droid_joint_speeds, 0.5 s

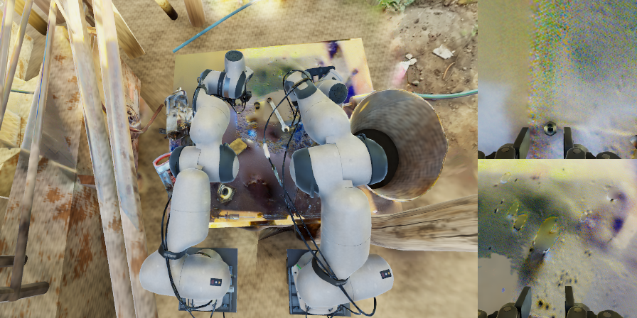R joints 13 42 -11 -98 68 172 -66, 789 -237 126, 61 7 -79, 12 -99 0, 35. L joints -5 70 -7 -49 8 118 -16, 782 102 19, 1 1 -100, 6 -100 -1, 35. Camera 75 25 1150, 34 6 -94, 2 -100 -6

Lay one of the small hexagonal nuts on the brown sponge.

[0.00, 0.00, 0.00, 0.00, 0.00, 0.00, 0.00, 0.61, 0.00, 0.00, 0.00, -0.01, 0.00, 0.01, 0.00, 0.61]
